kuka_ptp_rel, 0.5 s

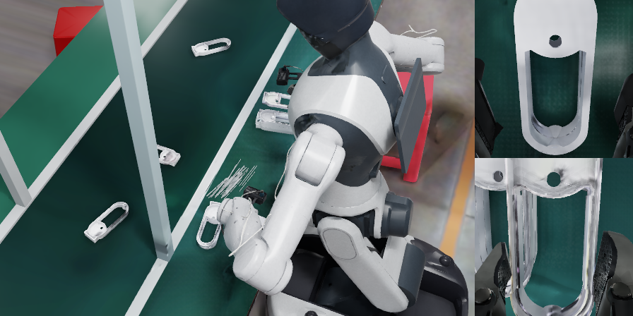R joints -141 -51 114 -127 -50 -3 41, 241 -371 93, 53 10 -84, 20 -98 1, 62. L joints 69 -19 -24 -121 70 -31 -29, 175 199 61, -2 -41 -91, -100 6 0, 87. Camera -171 1147 1670, 24 -58 -78, -92 -38 0

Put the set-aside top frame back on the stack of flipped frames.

R: PTP_REL {A1 3.12, A2 -2.87, A3 -9.69, A4 -1.08, A5 -7.39, A6 4.30, A7 -1.20}
R: GRIP(21.0)
L: PTP_REL {A1 0.48, A2 -1.04, A3 0.88, A4 4.68, A5 3.80, A6 -0.72, A7 4.54}
L: GRIP(87.6)
